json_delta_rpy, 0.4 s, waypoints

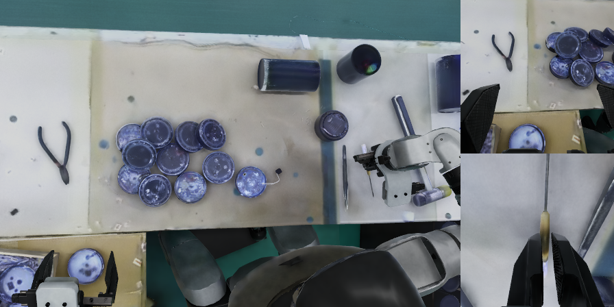R 113 -287 26, -6 -1 -100, 17 99 -2, 7. L 161 276 181, 73 -34 -59, -38 -92 7, 82. Camera 212 137 863, 3 -18 -98, -35 -92 16

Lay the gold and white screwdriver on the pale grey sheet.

{"right": {"position": {"x": -2.6, "y": 2.2, "z": 28.8}, "rotation": {"roll": 1.4, "pitch": 3.2, "yaw": -0.1}, "grip": 0.00}}
